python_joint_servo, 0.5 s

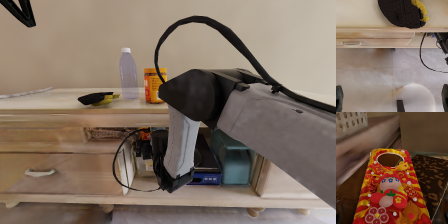R joints 33 163 82 74 12 9, 524 86 -190, 92 37 -13, 35 -93 -12, 98. L joints 13 76 98 -84 5 12, 269 266 188, 47 2 -88, 1 -100 -2, 98. Camera 54 -6 105, 95 3 -32, 3 -100 -2
right.servo_j([0.584, 2.844, 1.424, 1.287, 0.201, 0.149])
right.gripper.move(0.098)
left.servo_j([0.234, 1.322, 1.713, -1.474, 0.089, 0.202])
left.gripper.move(0.098)

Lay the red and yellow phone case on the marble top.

right.servo_j([0.582, 2.840, 1.419, 1.276, 0.194, 0.176])
right.gripper.move(0.055)
